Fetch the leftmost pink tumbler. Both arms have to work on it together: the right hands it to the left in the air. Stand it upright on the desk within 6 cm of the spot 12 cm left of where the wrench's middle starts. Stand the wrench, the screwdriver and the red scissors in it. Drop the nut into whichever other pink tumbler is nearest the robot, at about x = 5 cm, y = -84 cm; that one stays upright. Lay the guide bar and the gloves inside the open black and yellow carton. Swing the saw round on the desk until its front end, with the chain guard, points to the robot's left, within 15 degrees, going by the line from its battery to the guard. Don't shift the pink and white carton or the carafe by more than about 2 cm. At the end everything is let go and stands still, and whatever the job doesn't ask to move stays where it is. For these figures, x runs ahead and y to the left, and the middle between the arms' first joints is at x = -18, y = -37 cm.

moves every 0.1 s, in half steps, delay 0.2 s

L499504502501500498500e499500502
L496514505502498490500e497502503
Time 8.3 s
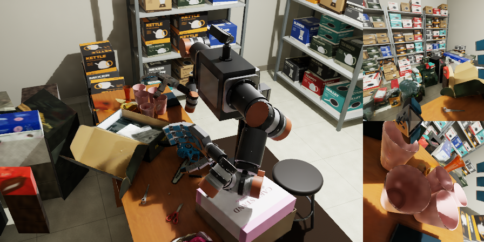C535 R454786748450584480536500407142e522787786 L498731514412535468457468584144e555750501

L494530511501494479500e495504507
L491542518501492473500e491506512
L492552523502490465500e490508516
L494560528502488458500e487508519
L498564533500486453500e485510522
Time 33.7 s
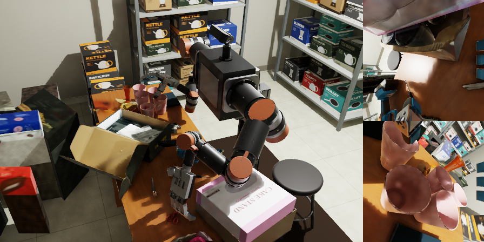C535 R454786748450584480536500407142e522787786 L513802544566553553509565424143e557741500

hold
L502496501
L502490501
L487498512498498506500
L471506526496494511500
L470508530494492511500
L467508526493492512500e470496523
L466508524493490512500e473492522
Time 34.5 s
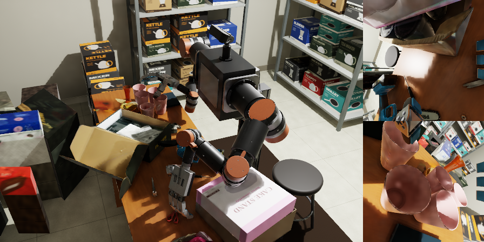C535 R454786748450584480536500407142e522787786 L509802547561558555509564423143e554742502

L465508519494488511500
L461508520496484511500
L459508519496478511500
L456506516497476509500
L453506513497474509500
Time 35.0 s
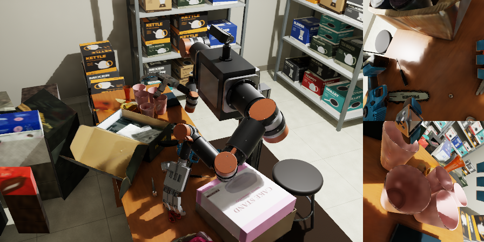C535 R454786748450584480536500407142e522787786 L499804553545567559513560421144e547743510

L453506506495474507500
L456506503496474505500
L457504495496474505500
L458504487497474503500
L459502479497474503500
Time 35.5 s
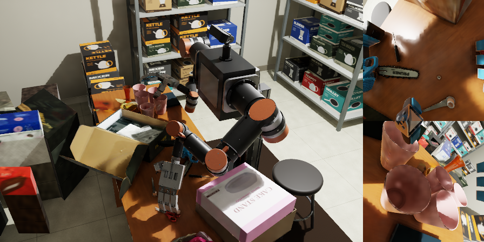C535 R454786748450584480536500407142e522787786 L486806554524572565528558424143e540746521

L461502473497474503500
L480500486499484502500
hold
hold
hold
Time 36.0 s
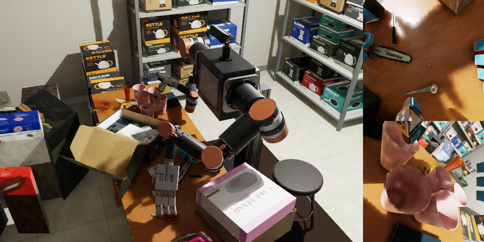C535 R454786748450584480536500407142e522787786 L478807549509574566542558430142e536745526

L502480494
L506458489498498499500
L506472455496496501500
L505492423493494502500
L505510421491492501500
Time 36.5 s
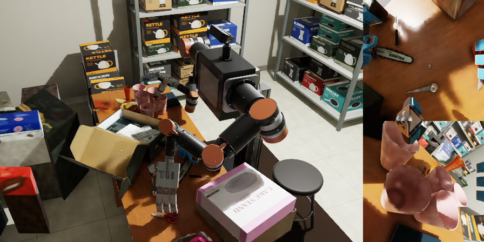C535 R454786748450584480536500407142e522787786 L479802547508575566543557430142e536743525

L503522427491492501500
L502514460496494501500
L503502492
hold
hold
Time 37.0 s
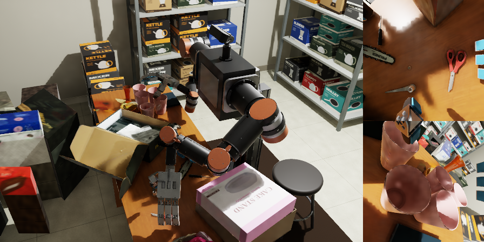C535 R454786748450584480536500407142e522787786 L479804531504579561546553429143e541742517

hold
L504506506500516500500
L510510512500534500500
L516512514500532500500
L517514519500526500500
L519514530500522500500
L522516538500518500500
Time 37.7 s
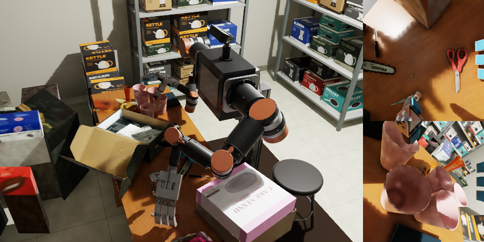C535 R454786748450584480536500407142e522787786 L482806534517579559530553421143e544743513

L520510545501508498500
L516502549
L511498551
L511498553502498501500
L511498553503498499500
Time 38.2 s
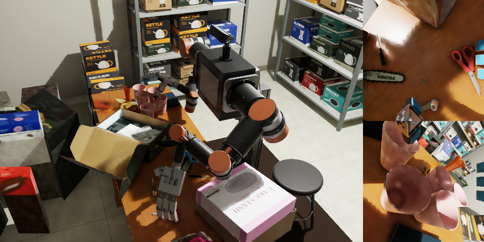C535 R454786748450584480536500407142e522787786 L487808546523578558523553419143e543746516

L513498552503500499500
L512496549504498499500
L512496549505498498500
L511496551505498498500
L512494549505500498500
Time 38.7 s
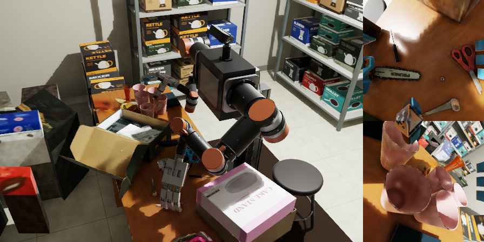C535 R454786748450584480536500407142e522787786 L490808560522576561525556421143e539748524

L507496528e490492511
L500500506e494490498
hold
hold
hold
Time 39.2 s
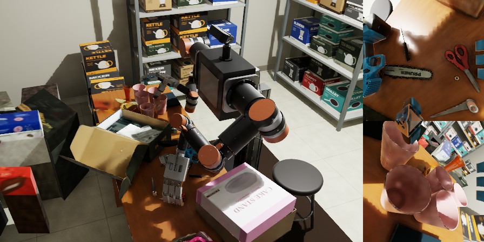C535 R454786748450584480536500407142e522787786 L492807567523574563526557422143e537747528

L504470499505504498500
L507440498510508497500
L520448516510524497500
L538464535510540495500
L548474543510550495500e502468471
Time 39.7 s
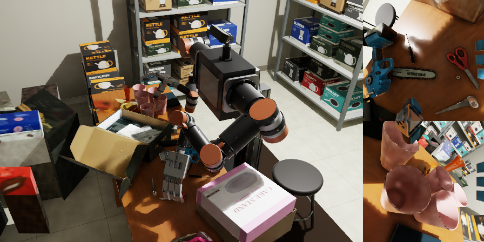C535 R454786748450584480536500407142e522787786 L494799568529571564522560423143e537744525

L553482543508556495500e501466473
L548488532504552495500
L542492530506546496500
L539494523505544493500
L536494519502544494500
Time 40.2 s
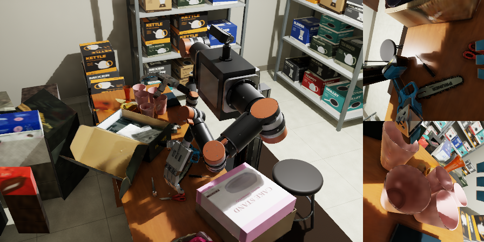C535 R454786748450584480536500407142e522787786 L507794579561564547488566426143e538738519

L534496519504544495500
L532496516502542494500
L534496517502542494500
L534498519502544494500
L536514524500542494500
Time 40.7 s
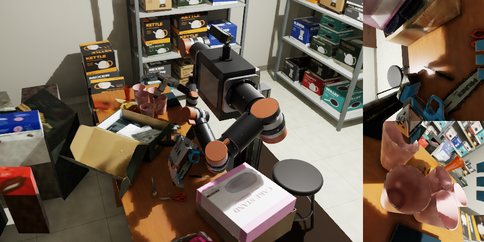C535 R454786748450584480536500407142e522787786 L517792585579558517462570439143e539737517

L542528530500544494500
L525518520499524496500
L505504504
hold
hold
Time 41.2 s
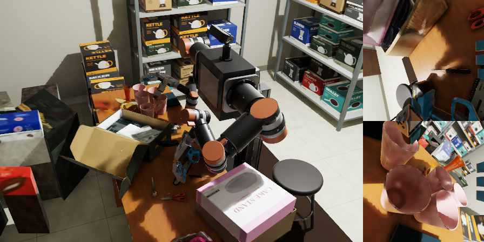C535 R454786748450584480536500407142e522787786 L526796590583554491448572454143e538739519

hold
L501512503
L503522503
L508522501501498498500
L513518498
L518508498499500496500
L520500499498500493500
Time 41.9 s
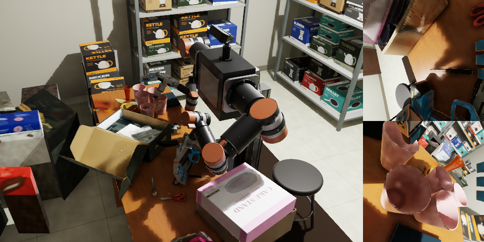C535 R454786748450584480536500407142e522787786 L527800590584554491449573454143e539741519

L518498498498500493500
L518496498501500492500
L518494498499500491500
L518494498499500491500
L515494499500500489500
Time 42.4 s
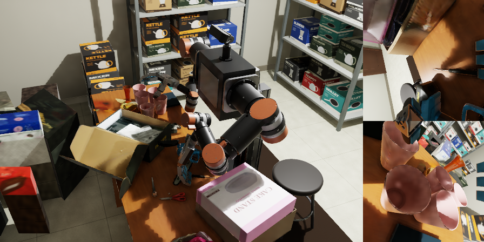C535 R454786748450584480536500407142e522787786 L532800590587548491454576454143e539742519

L513494498498500487500
L506496500500500494500
hold
hold
hold
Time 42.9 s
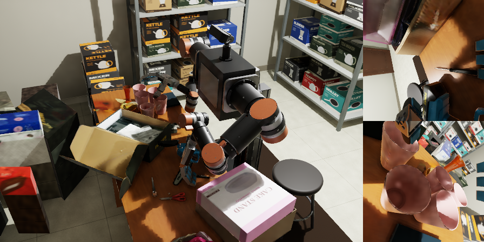C535 R454786748450584480536500407142e522787786 L535798590591541491460579453143e539742520

L496486501
L489472500
L470462519502500507500
L453456534505502515500
L436464560509504527469
L422474580513502535469
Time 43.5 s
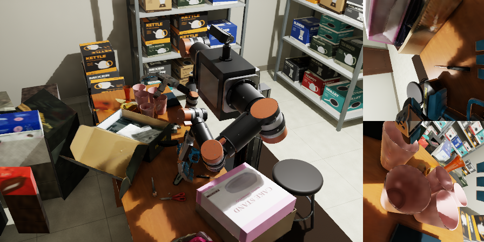C535 R454786748450584480536500407142e522787786 L531792592589544491457578454143e536739523

L421478582514504537475e482510549
L420480584514504537471e487518548
L424480585515504535494
L420480584516504538493
L424482585517506540500
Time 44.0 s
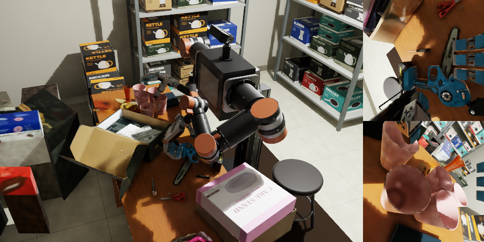C535 R454786748450584480536500407142e522787786 L508785614569572496431564465076e531739534

L429484585517510540500
L441486574517516540500
L453488566518518538500
L469490550517524536500
L482494538517528534500
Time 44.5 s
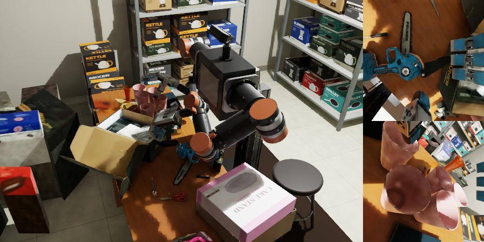C535 R454786748450584480536500407142e522787786 L488779636536593506408536482069e531744541

L497498525516530531500
L510500512515534529500
L523504500514536526500
L531506490512536526500
L537508486510538525500e529500445
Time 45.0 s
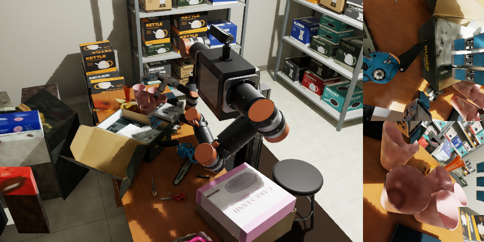C535 R454786748450584480536500407142e522787786 L487777646508598516401505516069e538751531

L544510480509540522500e529498451
L547512477503542522500
L547514477501542520500
L547516477498542518500
L548520475493544514500
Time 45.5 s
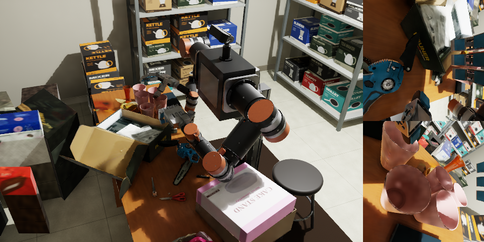C535 R454786748450584480536500407142e522787786 L500778642493597525418481554069e545752519

L546524474487544512500
L545526476483542513500
L541530475479542510500
L541530476476542508500
L535532479472538507500
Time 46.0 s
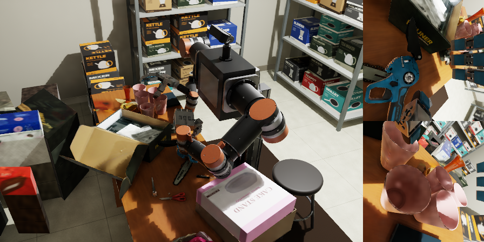C535 R454786748450584480536500407142e522787786 L514785635491598518451480585069e541744518

L535532479470538506500e470478540
L534534478470538506500e475490546
L532534482472536507500
L535536481471538509500
L535538481472540507500
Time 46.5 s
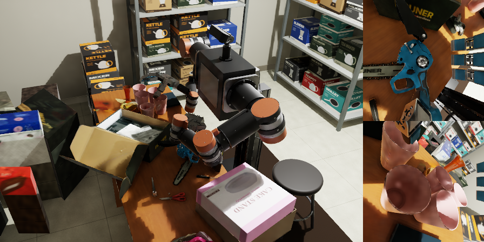C535 R454786748450584480536500407142e522787786 L525794628488599494488504599069e532736529

L534542483474540507500e490524569
L534548483476542508500e499540568
L521524495490522503500
L506502502
hold
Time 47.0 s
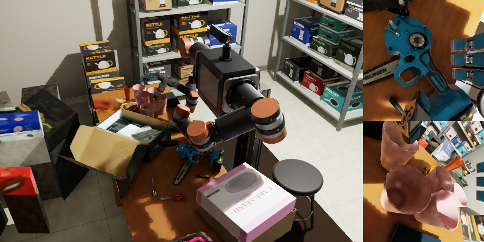C535 R454786748450584480536500407142e522787786 L534806623476594477523529593069e528737546

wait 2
L508522507
L515544512
L511546506
L504542501e518548515
L502542501e520550516
